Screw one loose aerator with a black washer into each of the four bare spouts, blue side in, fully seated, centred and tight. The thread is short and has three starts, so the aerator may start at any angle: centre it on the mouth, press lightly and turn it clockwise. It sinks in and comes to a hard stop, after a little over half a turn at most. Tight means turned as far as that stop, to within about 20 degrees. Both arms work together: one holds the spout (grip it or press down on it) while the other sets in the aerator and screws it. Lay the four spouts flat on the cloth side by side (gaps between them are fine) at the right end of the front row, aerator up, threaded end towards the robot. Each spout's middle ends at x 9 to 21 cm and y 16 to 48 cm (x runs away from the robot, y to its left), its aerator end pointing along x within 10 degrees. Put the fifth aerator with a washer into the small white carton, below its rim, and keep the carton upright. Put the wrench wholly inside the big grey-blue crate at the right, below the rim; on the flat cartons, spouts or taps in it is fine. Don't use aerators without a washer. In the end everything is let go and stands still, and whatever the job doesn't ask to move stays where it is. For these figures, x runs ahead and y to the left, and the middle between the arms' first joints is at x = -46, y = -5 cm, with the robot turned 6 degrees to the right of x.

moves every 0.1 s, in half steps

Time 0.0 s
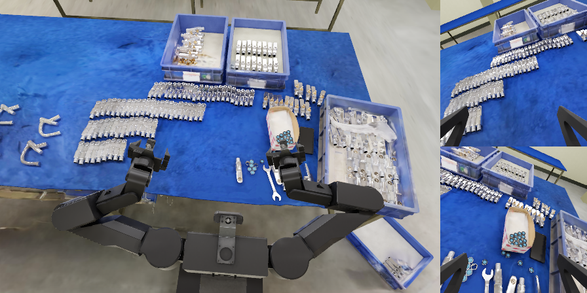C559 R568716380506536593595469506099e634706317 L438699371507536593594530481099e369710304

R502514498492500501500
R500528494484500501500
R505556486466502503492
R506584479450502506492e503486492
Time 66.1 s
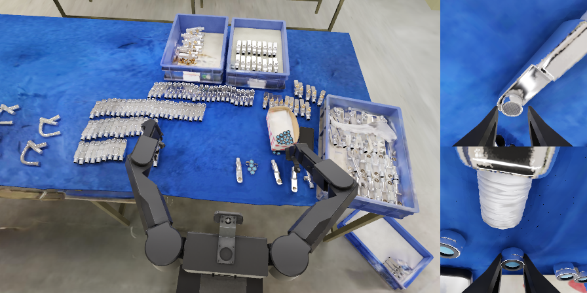C559 R603805414499597526400500497022e620716337 L411799430500600494426496433033e421717364

R500476494 L500476498
R489446485500502504500 L507448493498496498500
R476424476499502508500 L519420490498494494500
R438412475494508527500 L536424479497476482500
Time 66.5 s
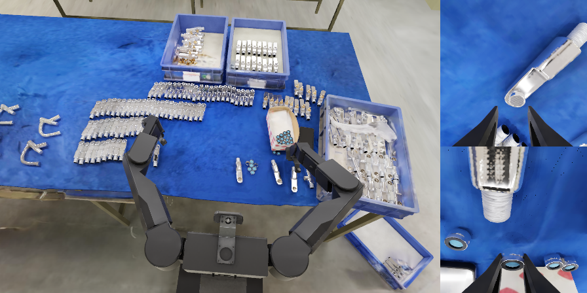C559 R600797409496597522400495502022e622713335 L416789428504600491430496428033e420712363

R404422474486516545500 L553446462490456471500
R385440469482514550500 L572468452487454465500
R387446471484516547500 L580474451487456467500
R385452469482516548500 L580472449487456465505
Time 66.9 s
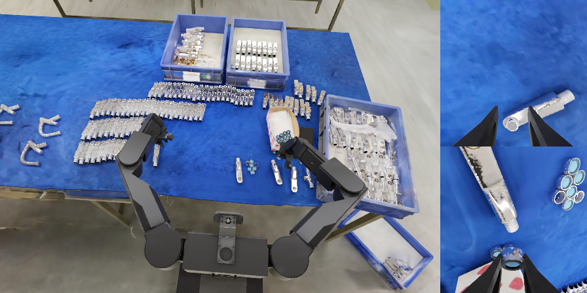C559 R579784404464592513410462520022e624711332 L430781420528595490461502408034e413708359

R383454465482516550500 L580474449487454463505
R383464463480516548500e500510500 L582482445479460458505e450522472
R381462461480514550500e498514502 L568480448473464458500
R383460465482514546500 L550480454467462467500
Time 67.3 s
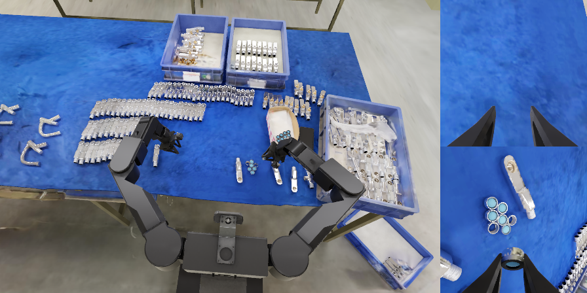C559 R556776398434575508434437540023e624714332 L451777409559580485482495402038e405712355

R383460463482516548500 L548470454463456461500e499438490
R382468457480514550500 L542480446457462467500e497448490
R380466455480514550500 L551492432455474467500
R382468457480514550500 L562502429459482465505
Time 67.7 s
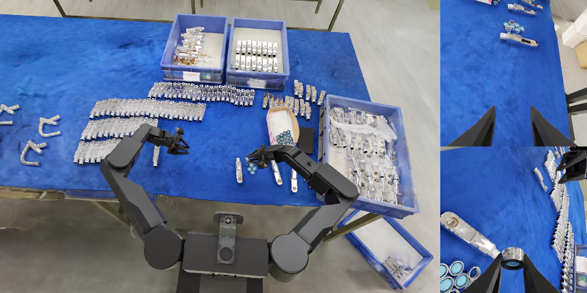C559 R534769393413547511467426559023e624725332 L464769403583554487504471404039e405705354

R380464457480514550500 L566498428461482463505
R384472457480512548500 L571492430461480459500e454542474
R386474455483510543500 L570490428460480457500e445560468
R413484467490504525500e471536518 L574490426460478449500
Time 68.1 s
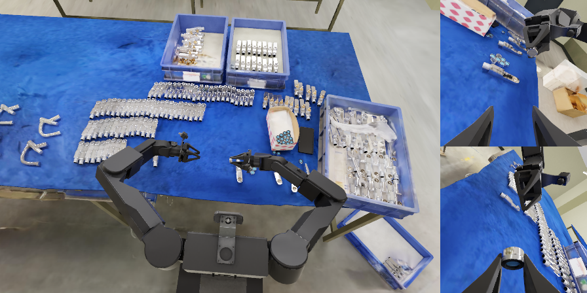C559 R512765387404520518499429571023e620738334 L479766394597524495509446416042e400711351

R438490473499496508500e474508522 L578492425458482453500
R467492489 L579482439469488462500
R479486494 L572488452478492474500e491552493
R487486493 L558494469487498485500e496546498
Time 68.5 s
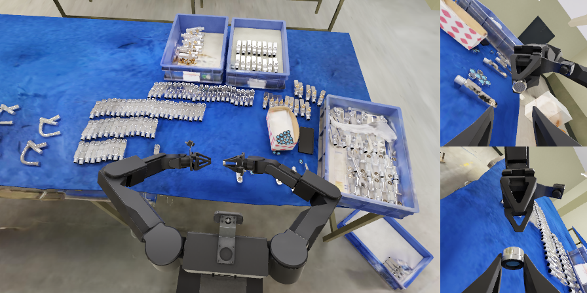C559 R506766385403519517499430572023e617740337 L493764387600503504504431428042e398719350

R492486495 L548494476493502491500
R496486494 L533498489
R496486494 L527490490
R496490496 L511492493
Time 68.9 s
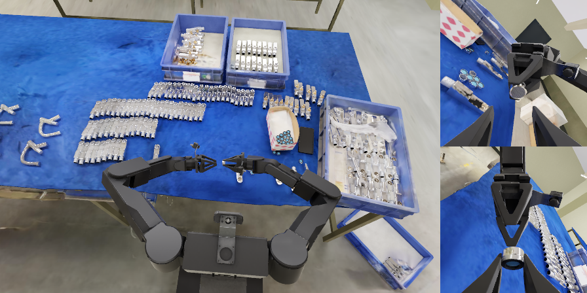C559 R506765385403518517499430571023e616740337 L498765385600502503503429429042e400722351

R498494496 L504492494
R498494496 L504492494
R498494498 L504492494
R498494498 L502494496
R498494498 L502494496
R498494498 L502494496
R498494498 L502494496
R498494498 L502494496
R498496496 L502494496
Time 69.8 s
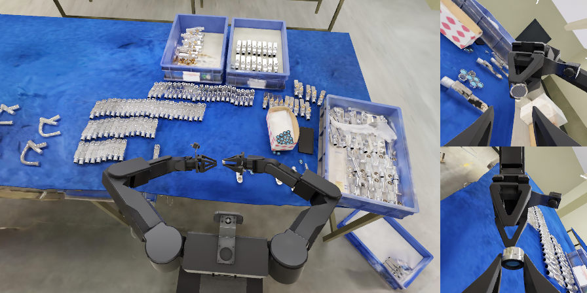C559 R506764385403518517499429571023e616739337 L499765385600501503503429429042e400722351

L502494496
L502496498
hold
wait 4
L512492499
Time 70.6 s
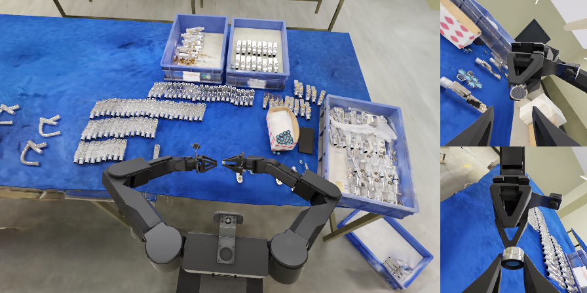C559 R505764385403518517499429571023e616739337 L499765385600501503503429430043e400722352

L522490498
L522488494
L522490496
L518492499
